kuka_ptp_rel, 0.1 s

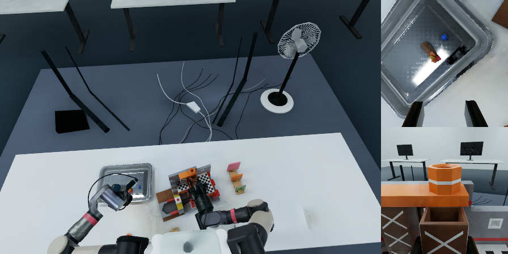R joints -53 -40 86 -102 60 73 25, 399 -53 163, 96 27 -7, 27 -96 -1, 36. L joints -16 76 -7 -123 54 71 93, 346 344 169, 35 0 -94, -66 -71 -25, 46. Camera -96 -14 1426, 57 -3 -82, -8 -100 -2

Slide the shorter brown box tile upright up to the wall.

R: PTP_REL {A1 -0.04, A2 0.47, A3 0.13, A4 1.28, A5 1.06, A6 -0.01, A7 0.98}
R: GRIP(0.0)
L: GRIP(46.1)
